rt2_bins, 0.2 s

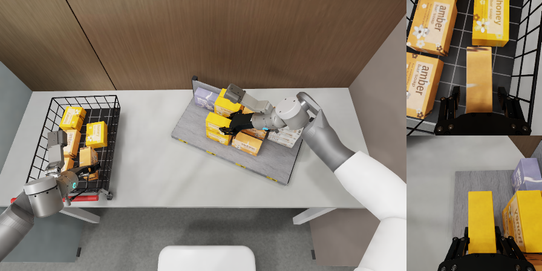R 558 -72 138, 30 64 -71, 90 -43 0, 34. L 418 385 112, 56 12 -82, 21 -98 0, 59. Camera 139 -25 879, 45 3 -89, 0 -100 -3

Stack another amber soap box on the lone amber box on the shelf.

0 128 128 127 128 128 128 255 128 128 127 127 128 128 194
